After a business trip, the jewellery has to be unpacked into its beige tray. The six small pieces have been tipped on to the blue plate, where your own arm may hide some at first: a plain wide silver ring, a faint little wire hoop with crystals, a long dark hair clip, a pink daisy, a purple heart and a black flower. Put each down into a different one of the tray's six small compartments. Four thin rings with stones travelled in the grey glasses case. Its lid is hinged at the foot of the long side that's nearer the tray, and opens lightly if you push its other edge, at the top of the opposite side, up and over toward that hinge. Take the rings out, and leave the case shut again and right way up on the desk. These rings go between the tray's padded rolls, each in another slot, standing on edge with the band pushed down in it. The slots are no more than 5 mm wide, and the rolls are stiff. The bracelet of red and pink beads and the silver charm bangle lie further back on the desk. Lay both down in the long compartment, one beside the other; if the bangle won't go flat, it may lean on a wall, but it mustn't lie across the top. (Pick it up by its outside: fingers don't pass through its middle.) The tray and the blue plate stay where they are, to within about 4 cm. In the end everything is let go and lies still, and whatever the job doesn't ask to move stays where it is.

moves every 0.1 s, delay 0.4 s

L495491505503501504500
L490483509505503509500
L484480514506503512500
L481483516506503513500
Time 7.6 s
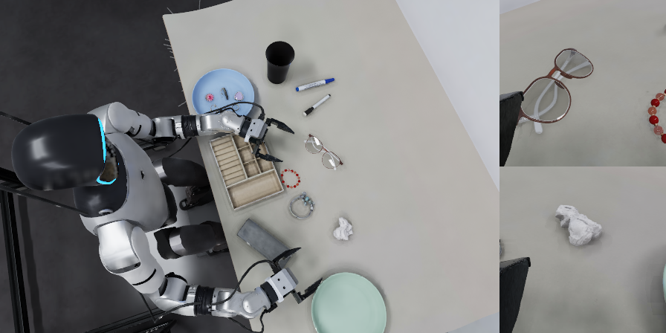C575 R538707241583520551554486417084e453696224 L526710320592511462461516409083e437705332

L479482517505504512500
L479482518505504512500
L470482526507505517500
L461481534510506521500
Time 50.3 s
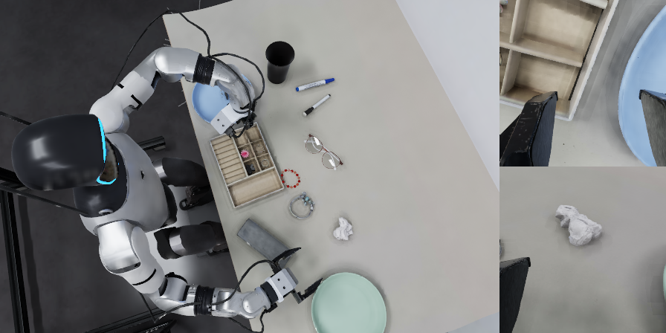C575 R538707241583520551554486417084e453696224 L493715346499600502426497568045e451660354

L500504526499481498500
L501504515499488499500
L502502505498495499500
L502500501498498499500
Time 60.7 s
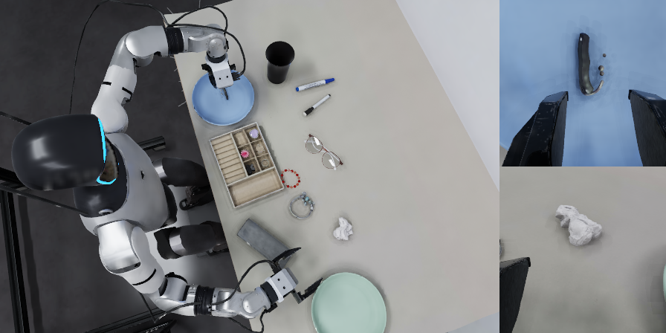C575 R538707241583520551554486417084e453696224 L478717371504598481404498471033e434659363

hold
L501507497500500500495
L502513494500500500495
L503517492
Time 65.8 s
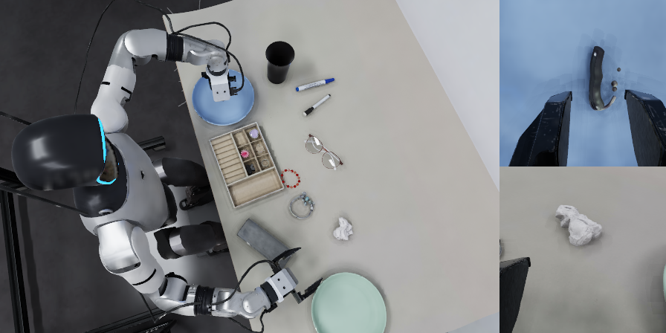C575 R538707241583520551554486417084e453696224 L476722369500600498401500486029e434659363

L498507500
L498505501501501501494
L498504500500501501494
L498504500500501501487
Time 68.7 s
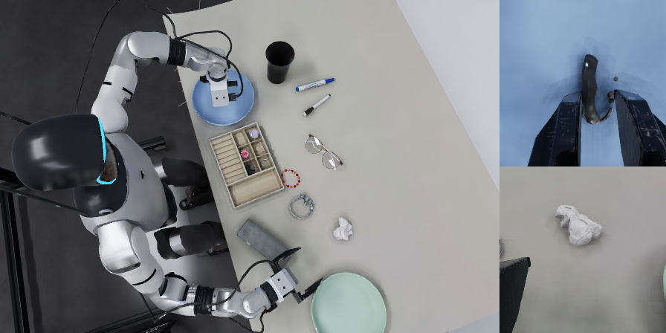C575 R538707241583520551554486417084e453696224 L476725369499600499401499487017e435660363

L524483446500512499500
L525490440500512499500
L525494440500511499500
L522499450500509499500
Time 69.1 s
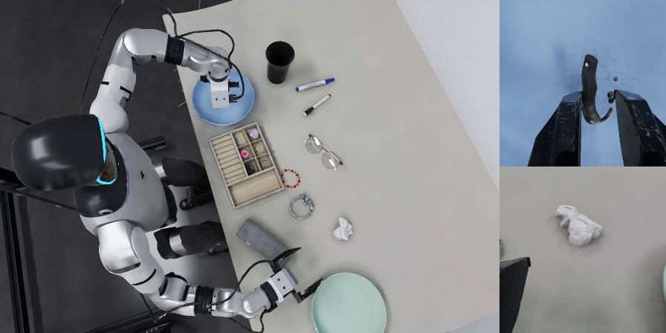C575 R538707241583520551554486417084e453696224 L479718361499600500400499494017e437657362

L519501460499507499500
L514502476499504499500
L510501485
L506498494
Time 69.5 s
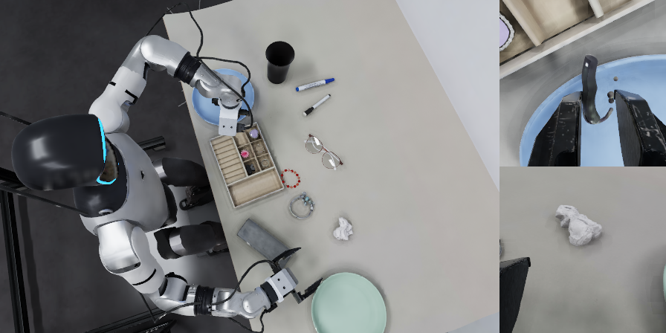C575 R538707241583520551554486417084e453696224 L487717339498600501401498512017e447657357

L504497497
L503496498
L503496498
L503496498
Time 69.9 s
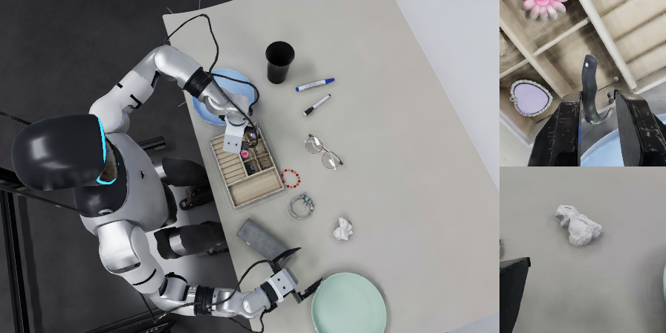C575 R538707241583520551554486417084e453696224 L490719333498600501401498516017e452659353

L503496498
L502496498
L501497499
L501498499
hold
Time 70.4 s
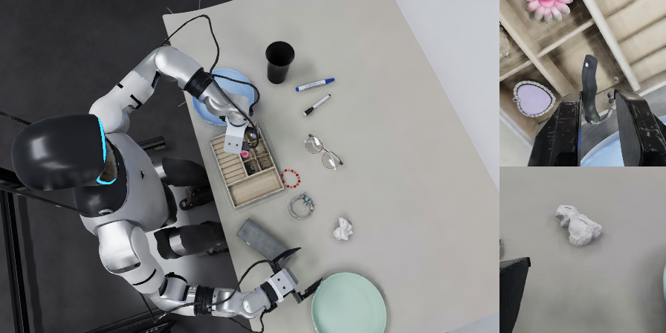C575 R538707241583520551554486417084e453696224 L491719333498600500401498515017e453659352

hold
hold
hold
L500506501
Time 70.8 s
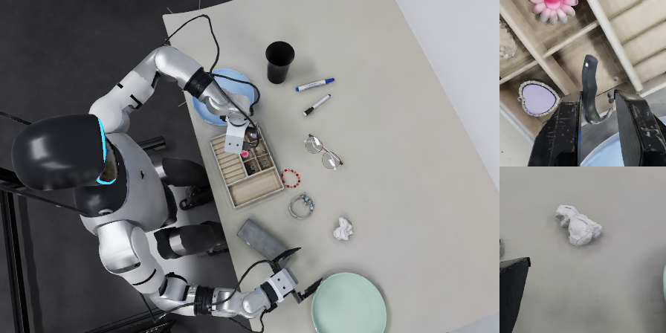C575 R538707241583520551554486417084e453696224 L491718332499600500401499515017e453659352

L500513501
L500517501
L500517502
L499512503
L500507503
L499504503502501500514
L499504503501501500505
L499504503
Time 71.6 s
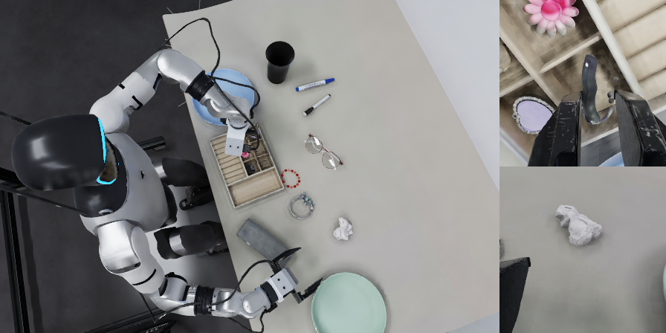C575 R538707241583520551554486417084e453696224 L491723332499600498401499515017e453661352

L499504502
L499502503
L499501502
hold
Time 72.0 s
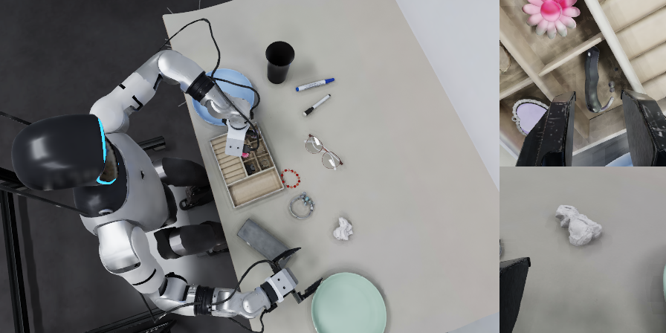C575 R538707241583520551554486417084e453696224 L491724332499600499401499515023e453661352

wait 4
R495498501500501502500 L500490500
R490495501500502504500 L500479500
R487492502500503505500 L498465507
R487490501500503504500 L495458513
R481492502500504506460 L489457529498501500540
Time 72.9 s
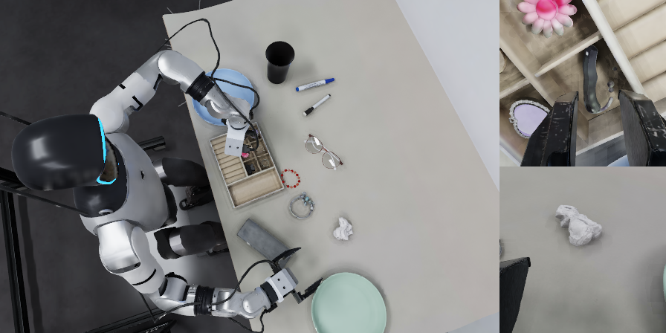C575 R537707241583521551554486417084e452696223 L491724332499600499401499516021e452660353

R474494502499505508460 L485459540498502500540
R470494504499506509460 L482467551498502500540
R470494504499506509460 L482474555499503500528
R470497504499507509462 L485486549499503499515
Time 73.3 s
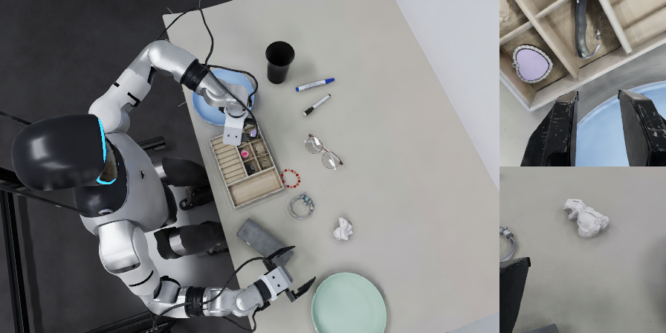C575 R533705242584526548552489415077e448697222 L490713339499600502401499514029e449655355

R469502504499507509479 L489495543499503499500
R468504504499507510500 L494502527499503499500
R468504503499507510500 L497503517
R466509503499508511500 L500501506e500495499
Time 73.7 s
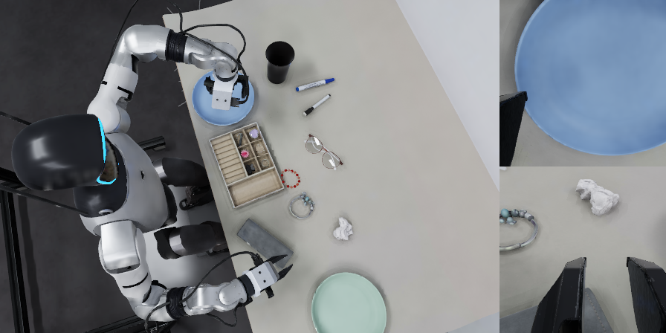C575 R523704243583535542547493412012e441697220 L483702358498600500401498513080e438651361

R464514502499509511500 L501500502e501493498
R473515501499507509500
R483512500498504506500 L500502497
R492508499499502504500e494497496 L502499497
